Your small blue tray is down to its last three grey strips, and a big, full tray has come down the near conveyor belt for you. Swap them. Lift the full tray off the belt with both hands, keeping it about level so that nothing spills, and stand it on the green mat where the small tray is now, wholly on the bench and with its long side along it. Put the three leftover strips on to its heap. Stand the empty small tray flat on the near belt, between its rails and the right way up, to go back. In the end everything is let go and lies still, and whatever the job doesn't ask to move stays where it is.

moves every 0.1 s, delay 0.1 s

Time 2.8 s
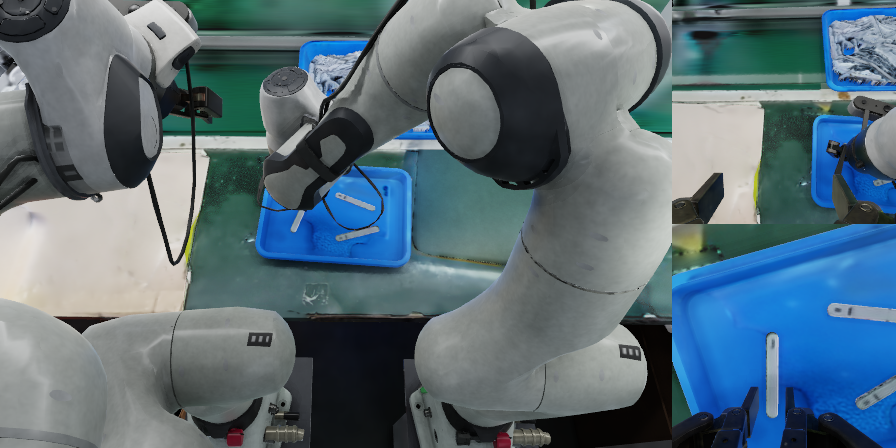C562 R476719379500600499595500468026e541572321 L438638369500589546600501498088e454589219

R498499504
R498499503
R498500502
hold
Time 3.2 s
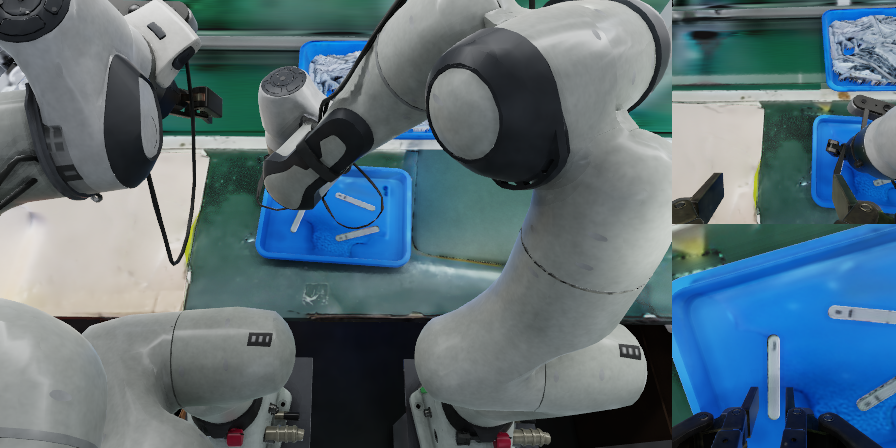C562 R476719379500600500594500467026e540572321 L438638369500589546600501498088e454589219

hold
hold
hold
hold
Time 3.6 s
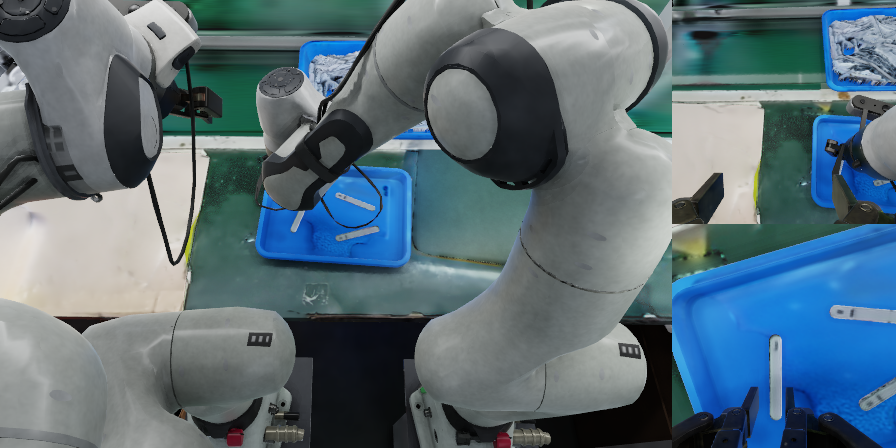C562 R475719380500600501594500467026e540573322 L438638369500589546600501498087e454589219

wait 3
R500506500499500500500
R500514500
R500518500
R498521500
R496519500
R495516501
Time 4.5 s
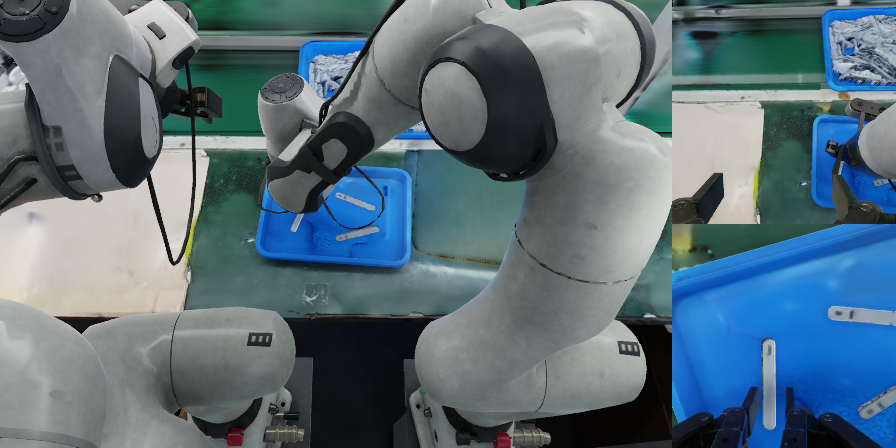C562 R477724379502600499594498467026e540575325 L438638369500589546600501498088e454589219

R495512501
R495509501
R496507501
R496506501
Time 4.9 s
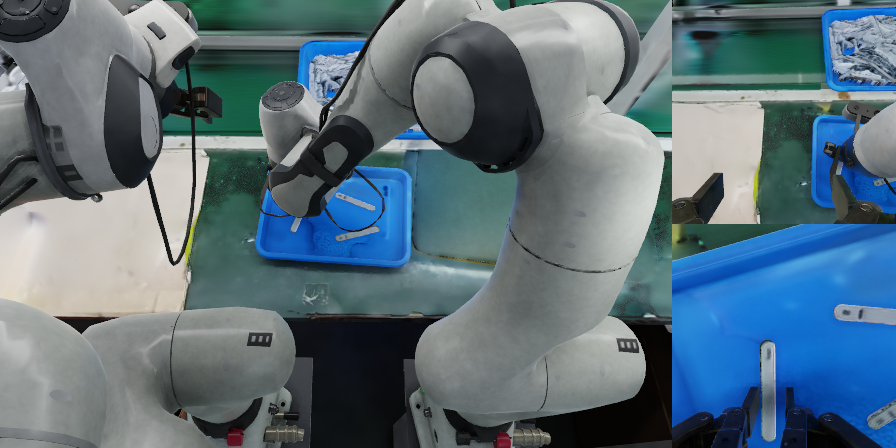C562 R476728379502600499594498467026e539577328 L438638369500589546600501498088e454589219

R496505501
R496505501
R496505501
R496505501
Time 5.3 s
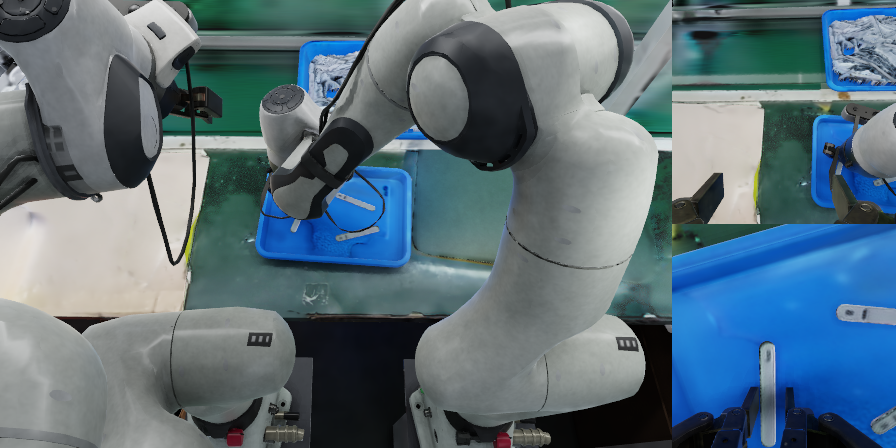C562 R476730379502600499594498467026e538578329 L438638369500589546600501498088e454589219

R496505501
R496506501
R497506500
R497506500
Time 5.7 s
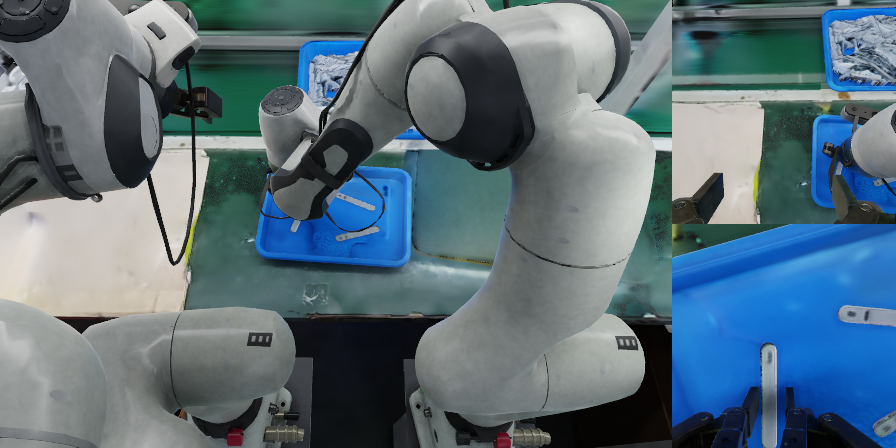C562 R476730380502600499594498467026e538578329 L438638369500589546600501498088e454589219

R497506500
R497506500
R497506500
R497506500
R497506500
R497506500
R497506500500501502474
R497506499500501502474
R497506499500501502474
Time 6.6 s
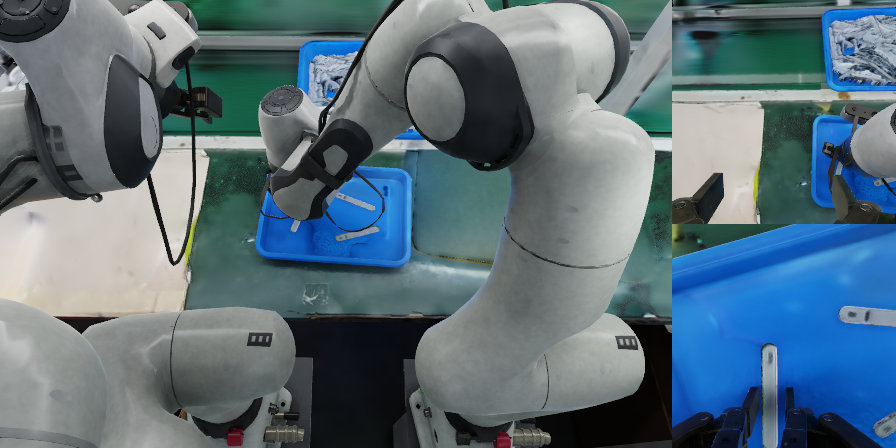C562 R476730380502600500594498467019e538578329 L438638369500589546600501498088e454589219

R499506498500501502488
R499506498500501502488
R499506498500500502488
R499506498
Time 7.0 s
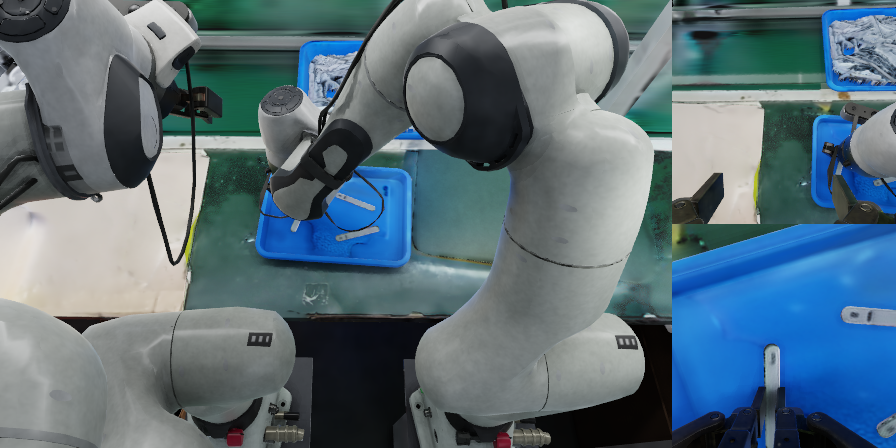C562 R475730380502600500594498466012e538578329 L438638369500589546600501498087e454589219

R499506498
R499506498
R499506498
R499506498
R499506498
R499495498
R499483498
R502463501
R504443505
R520442525500503501490
R535448543501507499490
R546466558500509499490
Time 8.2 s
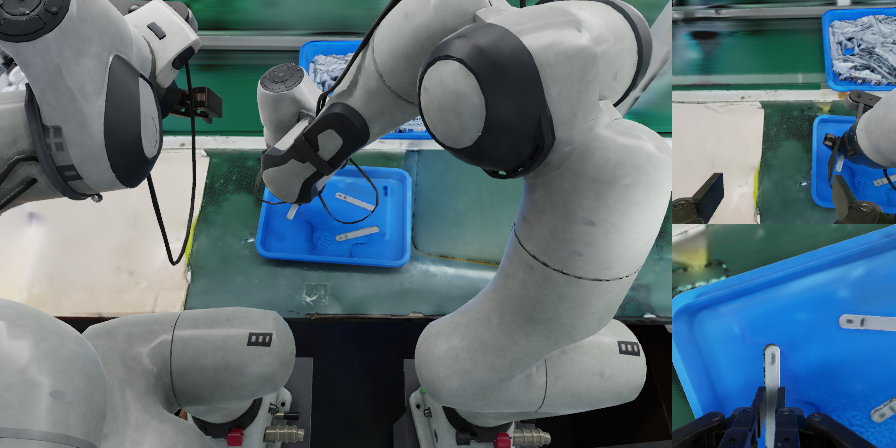C562 R476719385500600500593500463012e540575325 L438638369500589546600501498088e454589219

R548483565499510501490
R546495569498511502490
R542501570497511503490
R537504571496511503490
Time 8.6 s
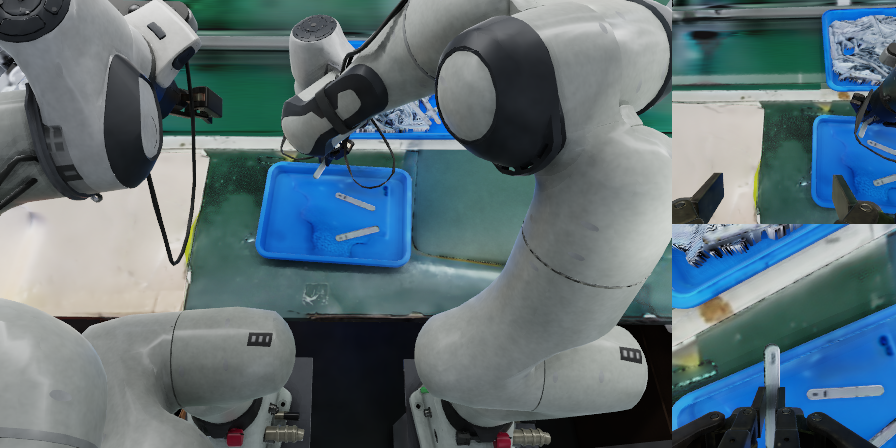C562 R492713406503600503587499451012e544575326 L438638369500589546600501498088e454589219

R534505572496510504490
R533504573497510504490
R533503574497510505490
R533501575497510505490
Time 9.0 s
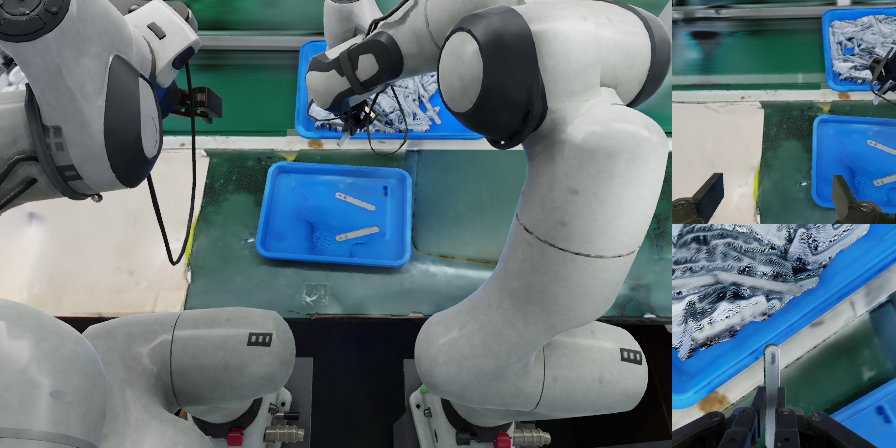C562 R507715431504600502579498439012e548584337 L438638369500589546600501498087e454589219

R533500576498510505490
R531504573498510505490
R528509570498510505490
R517519553498507505490
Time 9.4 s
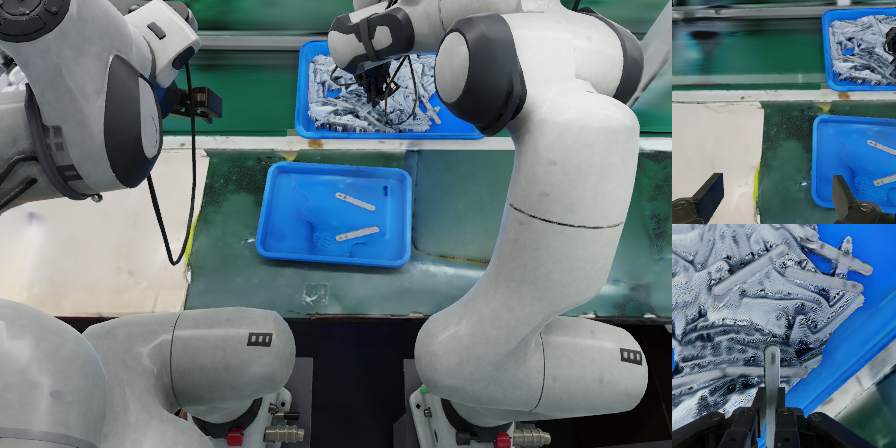C562 R521716452505600501570498429012e550596347 L438638369500589546600501498087e454589219

R506528538498503506490
R495528522498500505490
R490523511498498505490
R489513506499497504490
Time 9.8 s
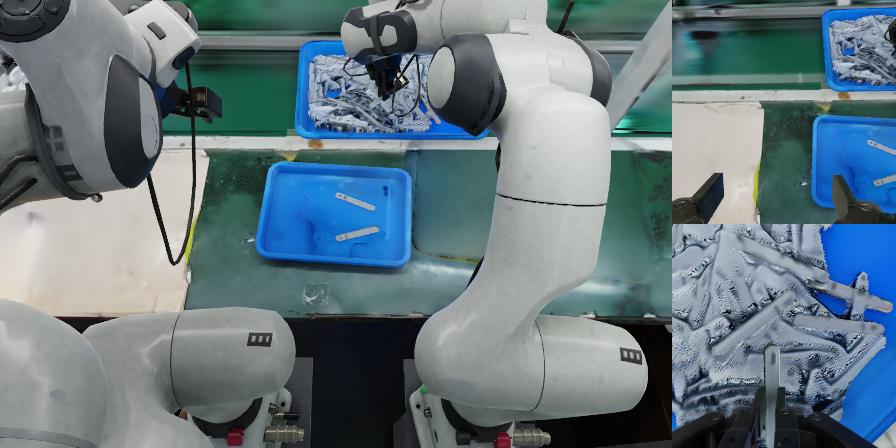C562 R525725460504600500566498425012e551607354 L438638369500589546600501498087e454589219

R490505504500497504490
R492499504500497504490
R493497504500498504490
R494495504500498505514
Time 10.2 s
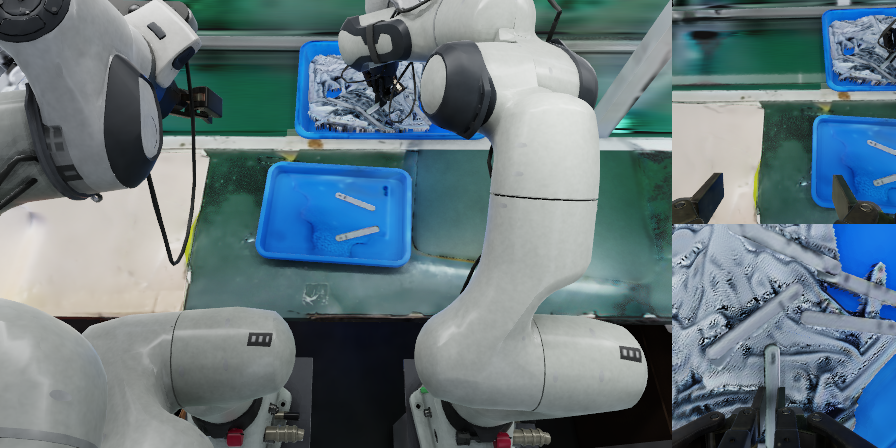C562 R524730461504600499567497426012e550611355 L438638369500589546600501498087e454589219

R494495504500498505514
R494495503500498505514
R493494503500497505508
R493494503500497505500
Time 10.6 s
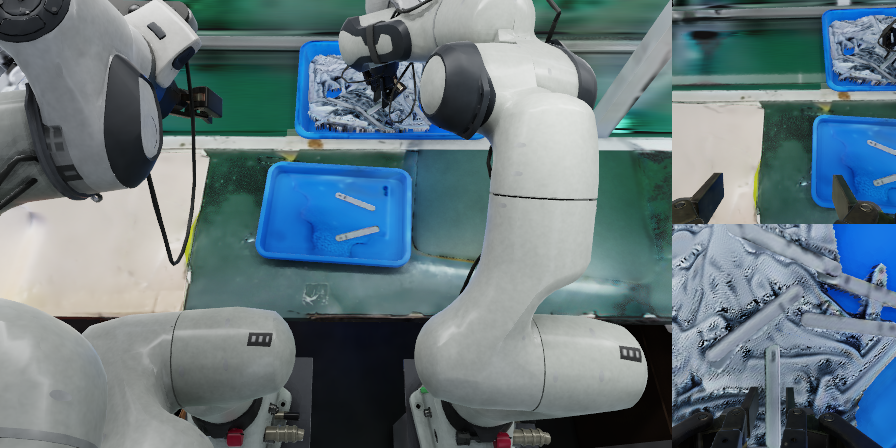C562 R524731461504600499567497425026e550611356 L438638369500589546600501498087e454589219

R493494503500497505500
R494494503500498504500
R497496502
R499498500
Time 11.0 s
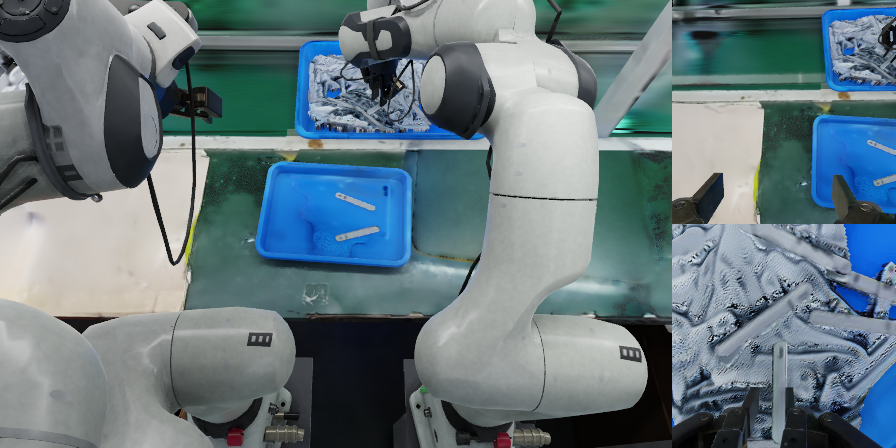C562 R523729462501600499568499427026e550611356 L438638369500589546600501498087e454589219

hold
hold
hold
hold
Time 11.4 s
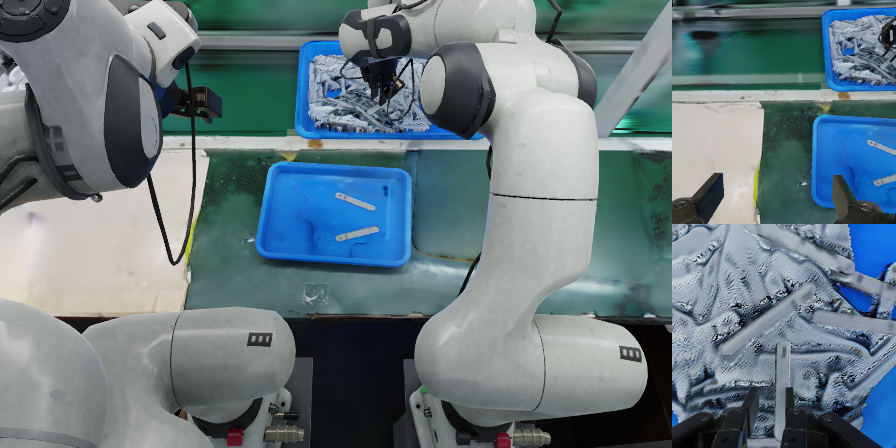C562 R522729462500600499568500427026e550611355 L438638369500589546600501498087e454589219

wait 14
R499486499
R499474499
R497459484500502500500
R495449467500504499500
R492460439499508499500
R490475418499512499500
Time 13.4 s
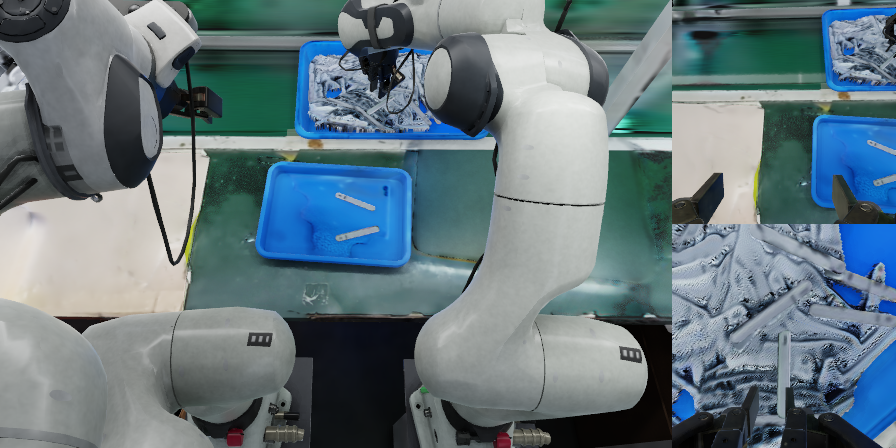C562 R521720460499600500568501426026e550604352 L438638369500589546600501498087e454589219

R489490404500514498500
R490500398500515498500
R490502397500515498500
R490500400501516499500
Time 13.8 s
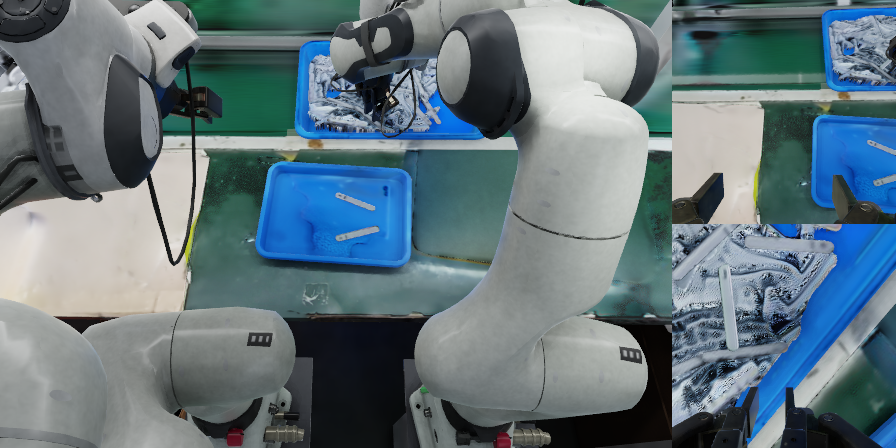C562 R516717435499600498559499419026e549586339 L438638369500589546600501498087e454589219

R489497403502516499500
R488495406502516499500
R487494408503515498500
R486494410503515498500
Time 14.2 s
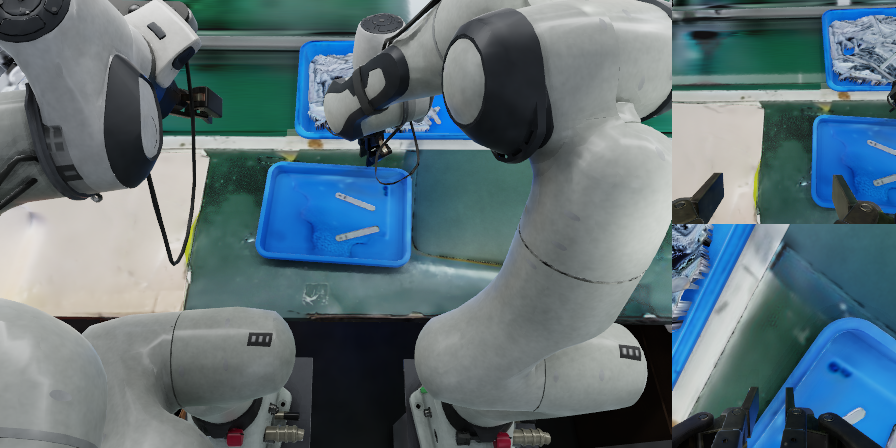C562 R513720405499600497547498412026e547574325 L438638369500589546600501498087e454589219

R486493416503515499500
R486493423503514499500
R490492441503511500500
R491491456504509500500
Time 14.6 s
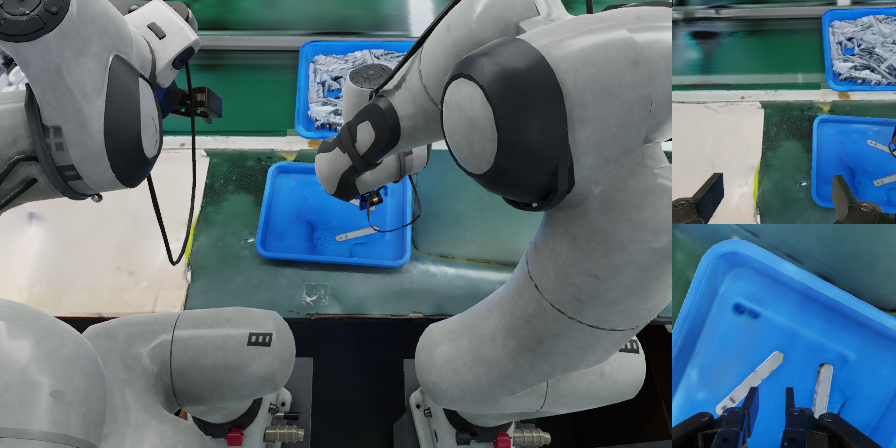C562 R509721379500600496536497407026e543567312 L438638369500589546600501498087e454589219

R493491473504507500500
R493491484504506500500
R492491492503505500500
R490492496503504501500
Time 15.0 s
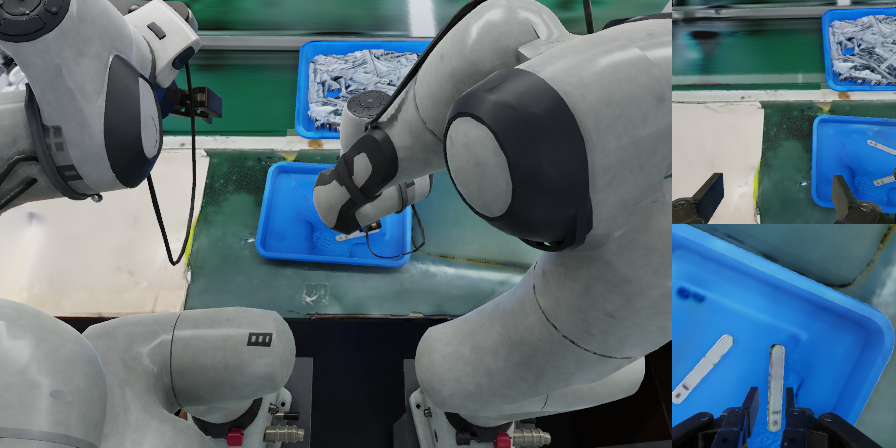C562 R509721368501600497531497405026e542564304 L438638369500589546600501498087e454589219

R490492500503504501500
R490492503503503501500
R491492504503503501500
R490491505503502501500
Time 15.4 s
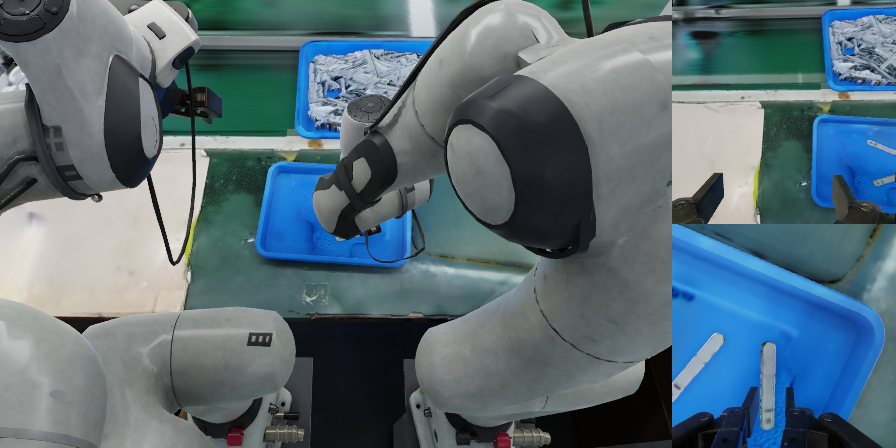C562 R509721366500600497530497405026e542564303 L438638369500589546600501498087e454589219

R490491505503502500500
R490491505503502500500
R492492504503502500500
R495494504
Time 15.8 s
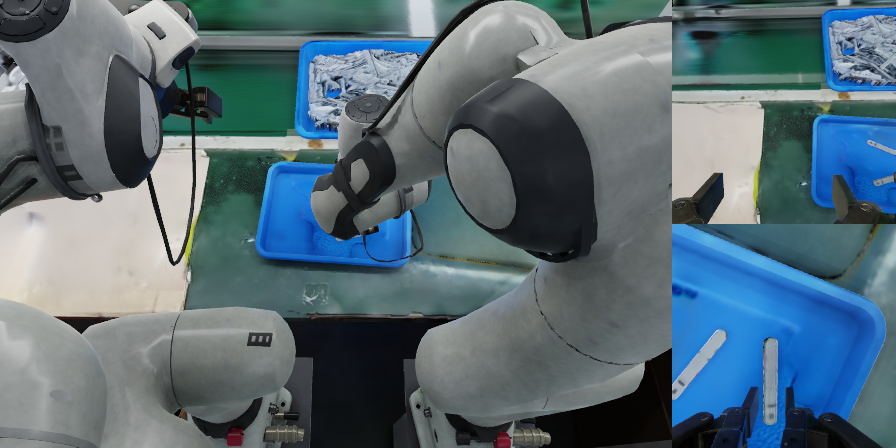C562 R507720366500600498528498404026e542564302 L438638369500589546600501498087e454589219

R498497503
R501500502
R502502501
R503502500
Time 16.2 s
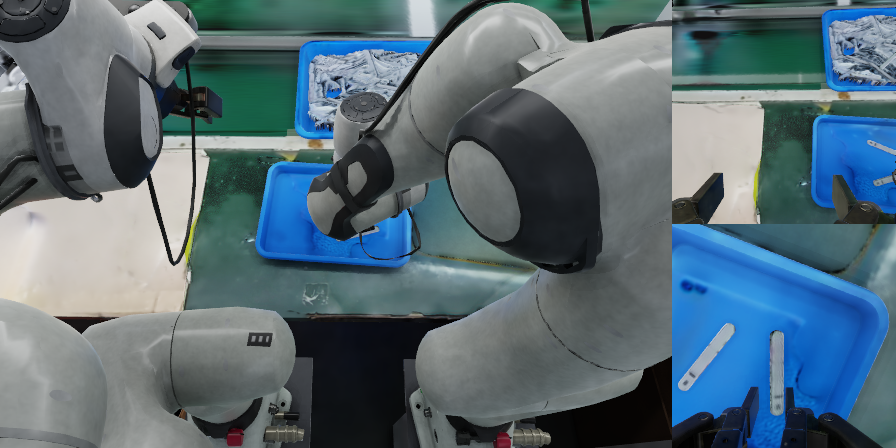C562 R506718367500600500527500404026e542563301 L438638369500589546600501498087e454589219

R502502500
R502502500
R502502500
R501502500
R501502500
hold
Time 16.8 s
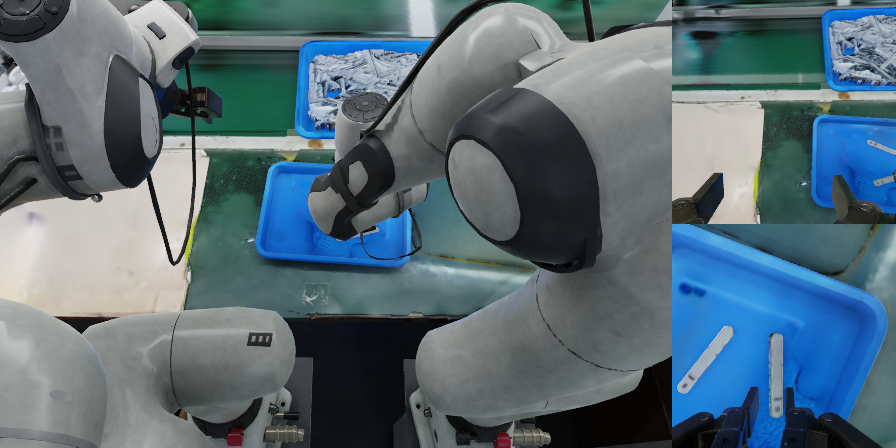C562 R506719367500600500527500404026e542563301 L438638369500589546600501498087e454589219

hold
hold
hold
hold
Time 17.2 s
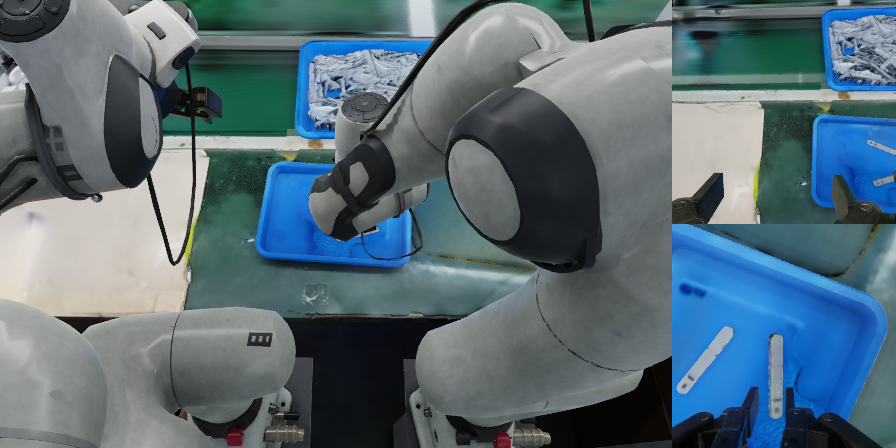C562 R507719367500600500527500404026e542563301 L438638369500589546600501498087e454589219

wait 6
R499500502
R499500502
R499507501
R499514501
R500518500500502500500
R500520499
